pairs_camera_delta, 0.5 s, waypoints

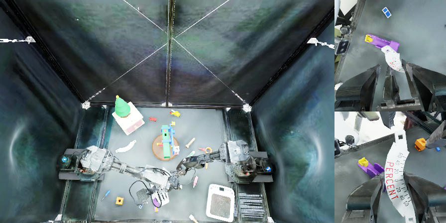R -43 446 1074, -70 72 3, -72 -70 3, 27. L -58 429 1007, -23 57 79, -45 -78 43, 39. Camera 1256, 2 -44 -90

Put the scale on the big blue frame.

R: position x=+36 y=-44 z=+42 rotation rx=+5.3 ry=+27.5 rz=+16.3 grip=-27 | L: position x=+0 y=+0 z=+0 rotation rx=+0.1 ry=-0.3 rz=-0.5 grip=+1
